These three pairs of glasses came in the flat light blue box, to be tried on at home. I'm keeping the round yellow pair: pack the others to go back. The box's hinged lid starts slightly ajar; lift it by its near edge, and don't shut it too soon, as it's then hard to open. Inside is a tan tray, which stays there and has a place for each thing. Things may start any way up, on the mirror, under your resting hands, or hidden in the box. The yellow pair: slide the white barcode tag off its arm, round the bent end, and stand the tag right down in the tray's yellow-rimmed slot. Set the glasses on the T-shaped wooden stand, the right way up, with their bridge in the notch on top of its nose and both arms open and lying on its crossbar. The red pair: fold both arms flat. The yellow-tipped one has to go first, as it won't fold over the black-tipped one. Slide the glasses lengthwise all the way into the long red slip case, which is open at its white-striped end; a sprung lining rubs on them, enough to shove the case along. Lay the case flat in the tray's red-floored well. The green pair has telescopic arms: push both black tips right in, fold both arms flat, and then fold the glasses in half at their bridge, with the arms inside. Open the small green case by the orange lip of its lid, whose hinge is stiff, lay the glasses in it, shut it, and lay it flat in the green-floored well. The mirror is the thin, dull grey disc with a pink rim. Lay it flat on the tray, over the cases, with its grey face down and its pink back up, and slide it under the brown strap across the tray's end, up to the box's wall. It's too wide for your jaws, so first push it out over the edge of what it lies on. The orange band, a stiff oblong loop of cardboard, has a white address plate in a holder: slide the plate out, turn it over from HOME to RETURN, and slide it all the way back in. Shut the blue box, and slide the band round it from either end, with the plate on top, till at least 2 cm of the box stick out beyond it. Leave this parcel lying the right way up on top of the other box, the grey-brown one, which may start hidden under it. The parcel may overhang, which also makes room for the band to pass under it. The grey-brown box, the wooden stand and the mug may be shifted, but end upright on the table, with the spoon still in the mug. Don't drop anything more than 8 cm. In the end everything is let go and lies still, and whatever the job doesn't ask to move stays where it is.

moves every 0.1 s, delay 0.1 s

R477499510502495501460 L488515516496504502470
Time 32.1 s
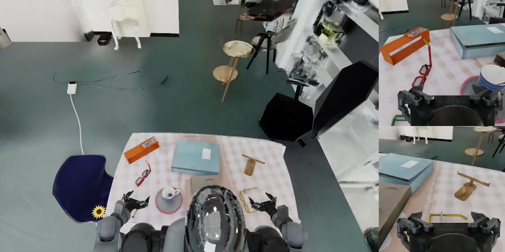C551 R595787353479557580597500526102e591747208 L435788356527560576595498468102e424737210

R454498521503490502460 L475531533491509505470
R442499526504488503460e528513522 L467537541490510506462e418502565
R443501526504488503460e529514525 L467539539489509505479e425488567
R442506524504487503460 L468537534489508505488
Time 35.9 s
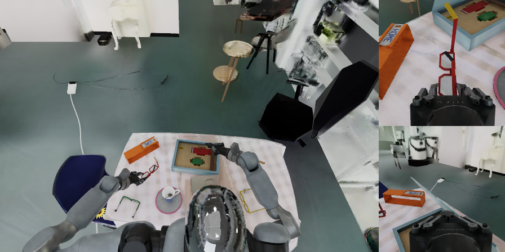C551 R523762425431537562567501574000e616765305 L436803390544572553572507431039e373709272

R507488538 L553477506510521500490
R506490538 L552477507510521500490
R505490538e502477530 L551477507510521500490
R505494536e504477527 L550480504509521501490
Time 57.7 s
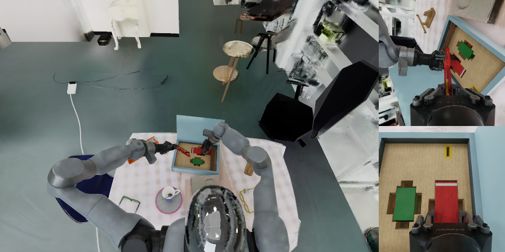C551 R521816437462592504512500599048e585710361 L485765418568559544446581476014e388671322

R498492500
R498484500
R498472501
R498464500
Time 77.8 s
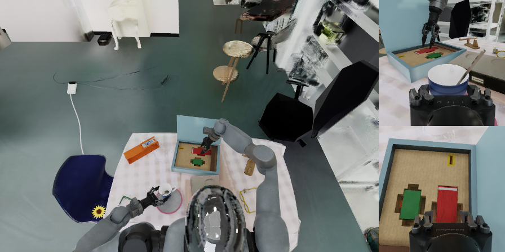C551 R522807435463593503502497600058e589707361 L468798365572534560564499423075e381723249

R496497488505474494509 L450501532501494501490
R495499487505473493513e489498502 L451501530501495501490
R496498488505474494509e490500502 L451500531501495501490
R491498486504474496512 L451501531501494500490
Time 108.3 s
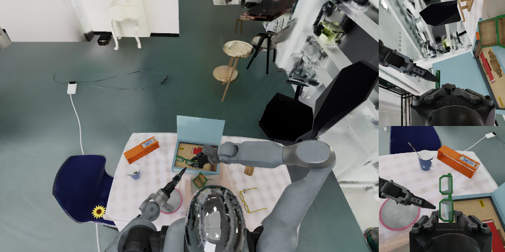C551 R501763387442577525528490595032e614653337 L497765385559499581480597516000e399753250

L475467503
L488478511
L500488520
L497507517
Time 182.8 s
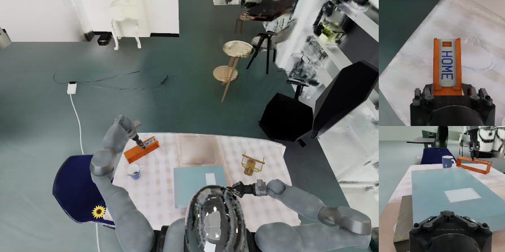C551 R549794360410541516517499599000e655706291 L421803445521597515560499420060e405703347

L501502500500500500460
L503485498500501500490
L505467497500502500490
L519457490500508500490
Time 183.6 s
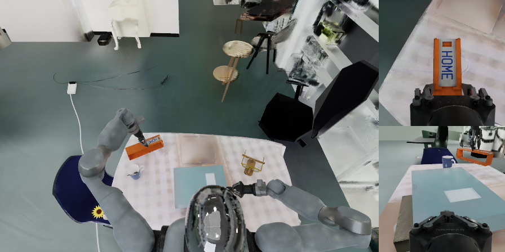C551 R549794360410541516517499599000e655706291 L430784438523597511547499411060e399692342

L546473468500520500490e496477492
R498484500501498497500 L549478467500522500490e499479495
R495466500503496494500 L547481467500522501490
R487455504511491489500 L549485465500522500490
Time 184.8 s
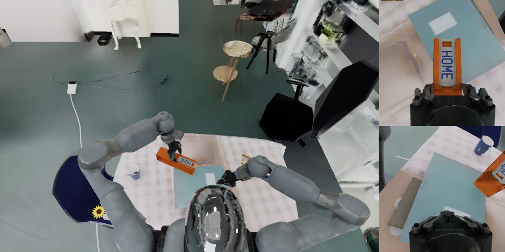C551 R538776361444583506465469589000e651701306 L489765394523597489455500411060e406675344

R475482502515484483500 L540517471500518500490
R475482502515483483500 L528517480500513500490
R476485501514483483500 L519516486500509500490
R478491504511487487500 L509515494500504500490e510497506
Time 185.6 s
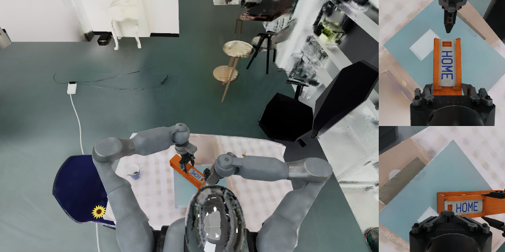C551 R525772365476595519427469561000e629690340 L504776383519597484436500423060e415675351

R492504504 L501502499
R495500503 L501502499
R497497502 L501502499e504496501
R497496501 L501502499e504496501
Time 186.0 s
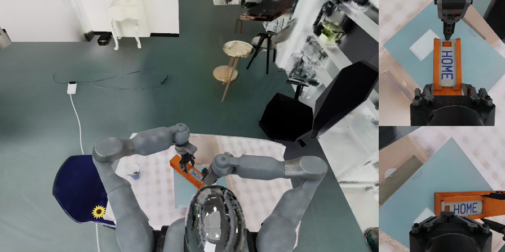C551 R523775367477595519427470561000e626692342 L504776383520597484436500424060e415675351

R497496501
R497496501
R497496501
R497496501
R497496501
R497496501
R498497501
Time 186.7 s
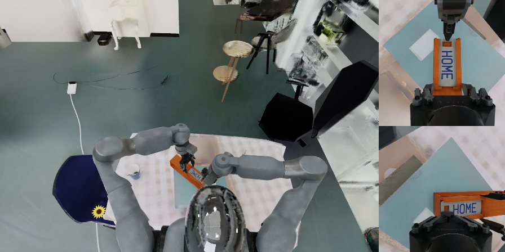C551 R523775367476595519427470561000e626692342 L504776383519597484435500424060e416674351

R499498500
R499498500
R499498500
R499498500
R499498500
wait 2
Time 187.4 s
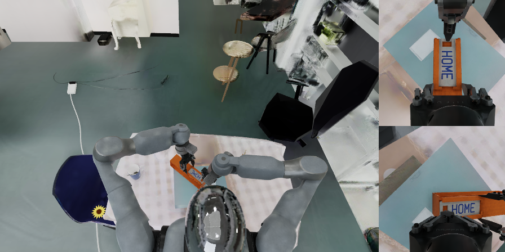C551 R522774367476595520427469560000e626692342 L504776383519597484435500424060e416674351

hold
R498506502499501500500
R496512504
R498515503
R501513501
R502508500
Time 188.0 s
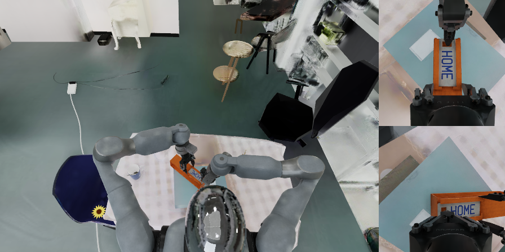C551 R521777369476595519427469561000e625693343 L504776383519597484435500424060e416674351

R502505500
R505503497
R508503494
R510502492
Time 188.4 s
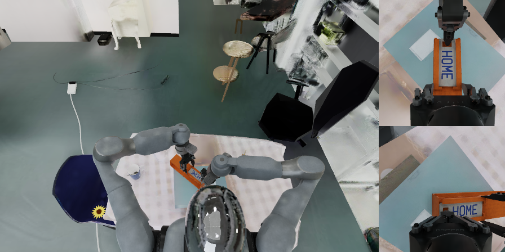C551 R522779368476595519427469561000e626693343 L504776383519597484435500424060e416674351

R511502493
R512503491
R513503490
R513503489
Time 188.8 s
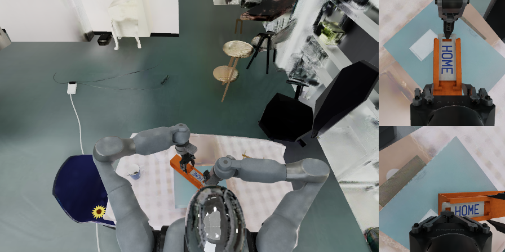C551 R525779365476595519427469561000e629694339 L504776383519597484435500424060e416674351

R514503490
R509502493
R504502497
R503494498
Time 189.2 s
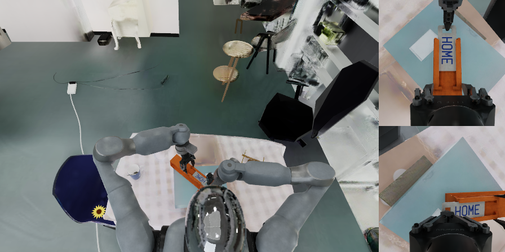C551 R529779362476595519427469561000e633694336 L504776383519597484435500424060e416674351

R505486497501500501500
R504489498507500508500
R504496497511500513500
R507503490510500513500
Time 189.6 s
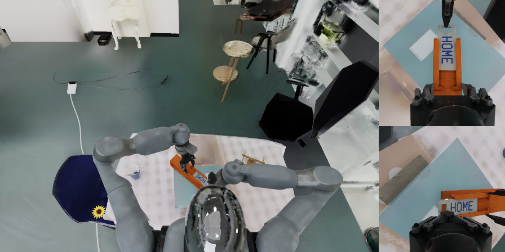C551 R529775363469591527430459558000e639694329 L504776383519597484435500424060e416674351

R507504490509500513500
R506504490509500514500e529519441
R507504491509500514500e525516438
R507505489509500513500
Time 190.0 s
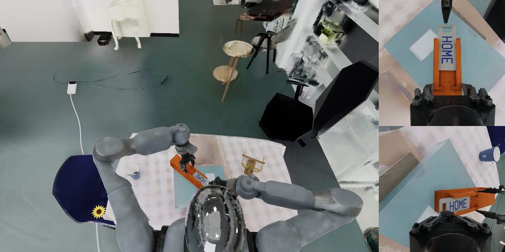C551 R530774362453579540439438550000e650700309 L504776383519597484435500424060e416674351

R507506491509501513500
R506507491508500514514
R506509492508500513507
R507512495509501513510
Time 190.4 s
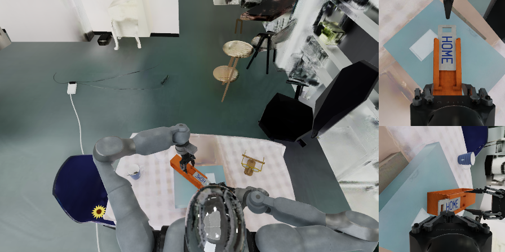C551 R530773361436556553456417534004e656702286 L504776383519597484435500424060e416674351

R505513495508501513505
R506515495508501513510
R505514496509501513507
R505516496508500512505
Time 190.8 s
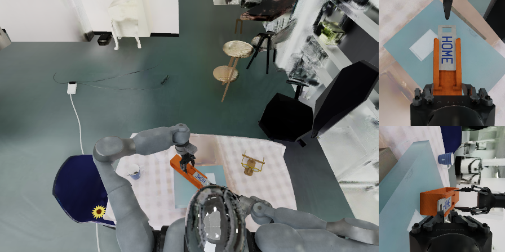C551 R530774361428534560473406520013e656702281 L504776383519597484435500424060e416674351

R504514496509500512500
R504514497509500513500
R503515496509499513500
R503514498505500506500e495520509
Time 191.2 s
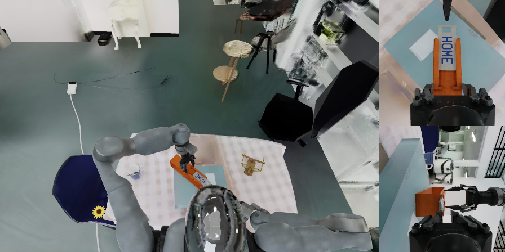C551 R531775361423504564496400502017e655710289 L504776383519597484435500424060e416674351

R502512498e499508498
R501503499
R501503498
R501502498
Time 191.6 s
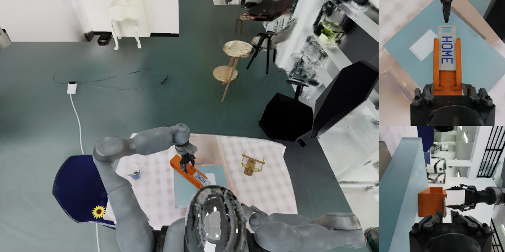C551 R531778361423501564499400500017e654714291 L504776383519597484435500424060e416674351

R501502499
R501502499
R500502499
R500502499
R500502499
R500502499
R500502499
R501502499
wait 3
R492500505
R484500512
R481499515
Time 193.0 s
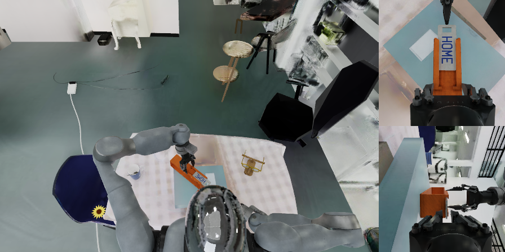C551 R529779362423501564499400500017e653715292 L504776383519597484435500424060e416674351

R483499515
R489499510
R495498505
R499499503500501500482
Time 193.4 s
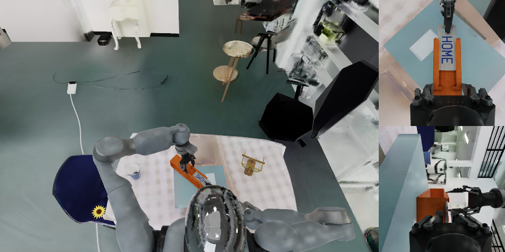C551 R524779366423501564499400500017e651719298 L504776383519597484435500424060e416674351

R500499502500501500482
R499499501500500500491
hold
hold
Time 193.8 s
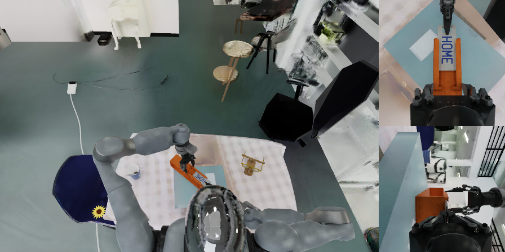C551 R524778367423501564499400500004e651719297 L504776383519597484435500424060e416674351

hold
R511501491
R523501481
R529501476
R529501477
R528499477
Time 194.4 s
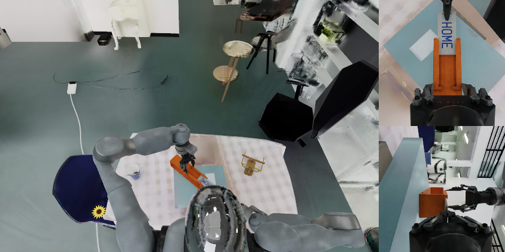C551 R532778360423501564499400500004e654713290 L504776383519597484435500424060e416674351

R528498477
R517498486
R506500495
R499498498483500515497
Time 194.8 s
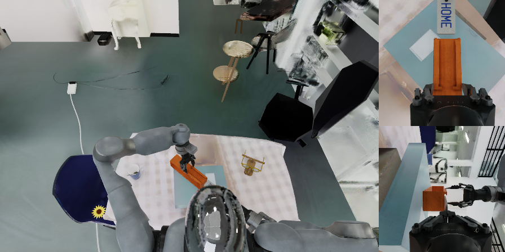C551 R540778353423501564498400500004e656707282 L504776383519597484435500424060e416674351

R500499498465501529497
R501499499461501532497
R500500499461500532497e500503494
R500500499461500532497e500503494
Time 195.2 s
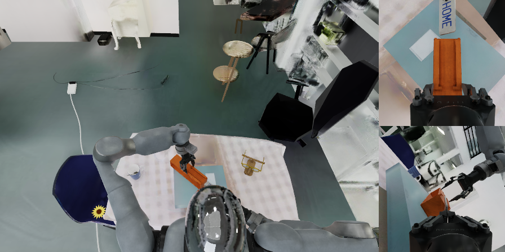C551 R539777351423501564537419546004e656707282 L504776383519597484435500424060e416674351

R502499501461501532497
R502500500461500532497
R501499500461500532497
R500499500461500532497
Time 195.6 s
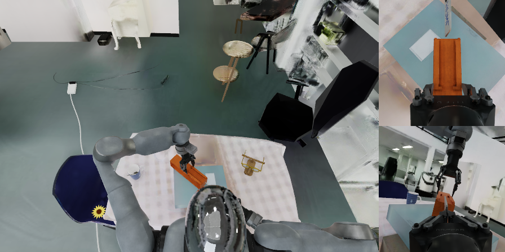C551 R538776350423500564563484576004e656708280 L504776383519597484435500424060e416674351

R500497500460501534497
R503496500454502539497e499507486
R503495500450502543497
R503494501447502546497
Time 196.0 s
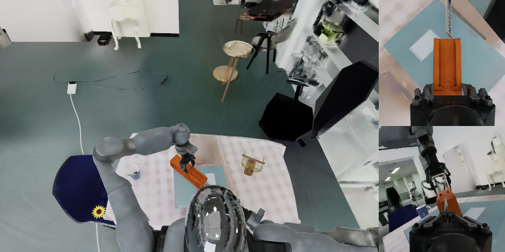C551 R538776350423502564559543569004e655711276 L504776383519597484435500424060e416674351

R502492502445502549497
R502491503444502550497e499505494
R503491504444503549497e499504493
R503492503466502531497
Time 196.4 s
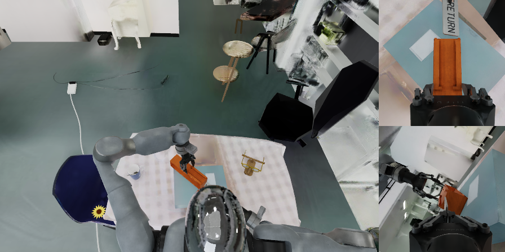C551 R539774351423502564518596519004e655712276 L504776383519597484435500424060e416674351

R501496500491501510497
hold
hold
hold
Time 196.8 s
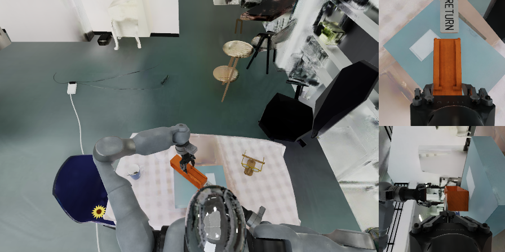C551 R540773351424499565500600501004e655712275 L504776383519597484435500424060e416674351

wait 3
R499500503
R498500505
R497499506
R498499505
R499499503
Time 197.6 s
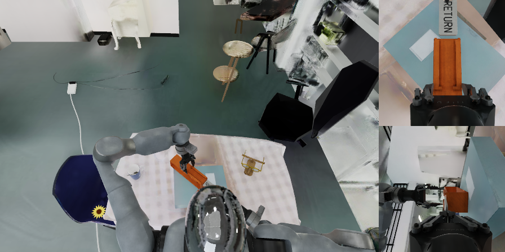C551 R539773353424500566500600501004e655713275 L504776383519597484435500424060e416674351

hold
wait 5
R499501501
R498501502
R498500502
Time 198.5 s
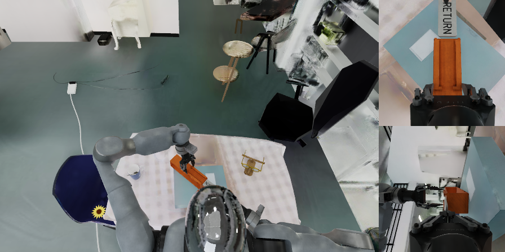C551 R539773354424500565500600501004e655714275 L504776383519597484435500424060e416674351

R498500502
R497501502
R497502503
R497501503
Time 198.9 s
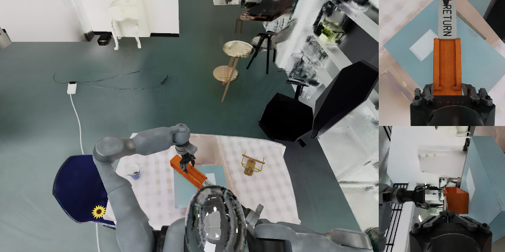C551 R538773355424500565500600501004e655715276 L504776383519597484435500424060e416674351

R497501503
R496500503
R496500503
R495500503
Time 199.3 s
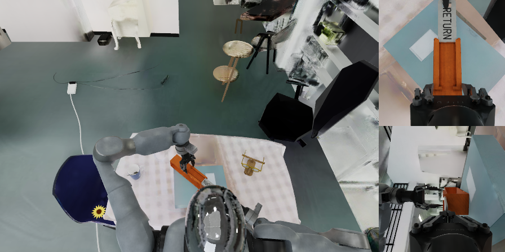C551 R536773356424499565500600501004e654717276 L504776383519597484435500424060e416674351

R495500504
R495500504
R497500502
hold
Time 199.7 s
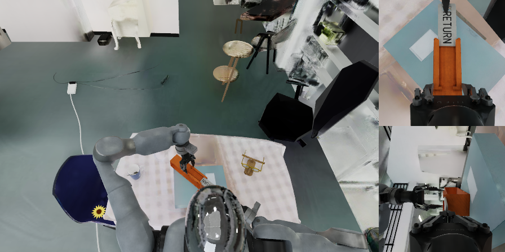C551 R534773357424499565500600501004e654719277 L504776383519597484435500424060e416674351

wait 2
R493500506
R485500512
R482500514500501500497
R483500514
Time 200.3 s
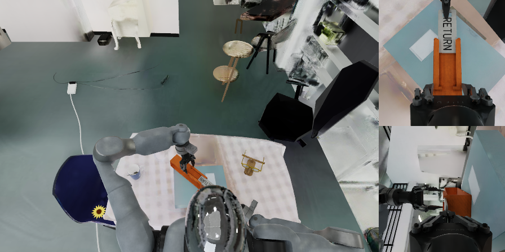C551 R531773360424500565500600501004e653722278 L504776383519597484435500424060e416674351

R483500514
R484500514
R490500509
R496500503
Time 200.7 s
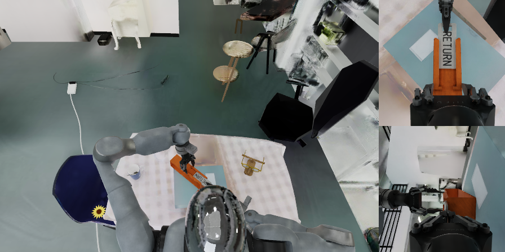C551 R524773366425500566500600501004e650729281 L504776383519597484435500424060e416674351

R499500501500500499514
R500500500500500499511
R500499500500500500508
hold
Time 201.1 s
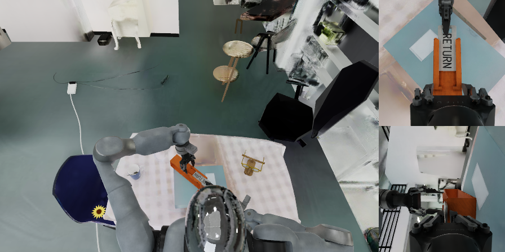C551 R524774367425500566501600500013e650730281 L504776383519597484435500424060e416674351

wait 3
R506499494
R513499488
R516502483
R515503482
